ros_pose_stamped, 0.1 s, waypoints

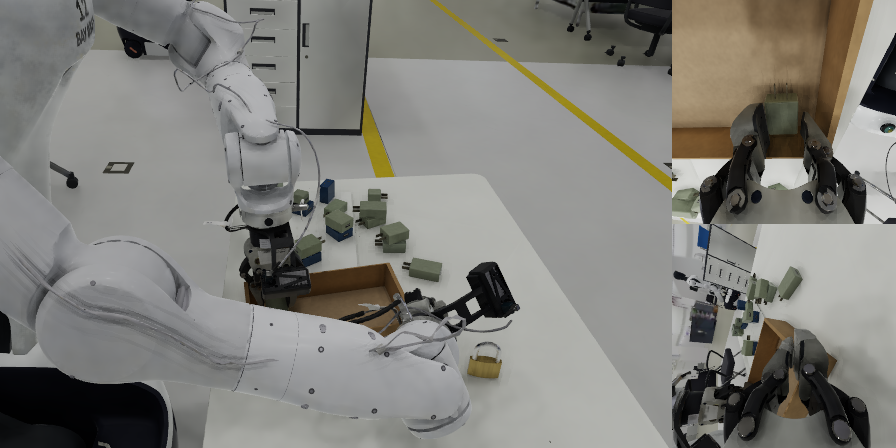R 543 -86 73, 28 88 -39, 38 -47 -79, 0. L 318 -5 33, 1 -15 -99, -99 -11 1, 41. Camera 344 -656 612, 10 83 -55, 99 -12 0
right_pose: {position: {x: 0.5432, y: -0.0862, z: 0.0726}, orientation: {x: -0.828, y: -0.095, z: -0.226, w: 0.504}}
right_gripper: {position: 0.0000}
left_pose: {position: {x: 0.3181, y: -0.0048, z: 0.0333}, orientation: {x: 0.744, y: -0.664, z: 0.052, w: 0.051}}
left_gripper: {position: 0.0405}

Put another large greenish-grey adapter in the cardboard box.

right_pose: {position: {x: 0.5379, y: -0.0875, z: 0.0646}, orientation: {x: -0.834, y: -0.093, z: -0.216, w: 0.499}}
left_pose: {position: {x: 0.3207, y: -0.0045, z: 0.0636}, orientation: {x: 0.743, y: -0.664, z: 0.055, w: 0.052}}
left_gripper: {position: 0.0399}
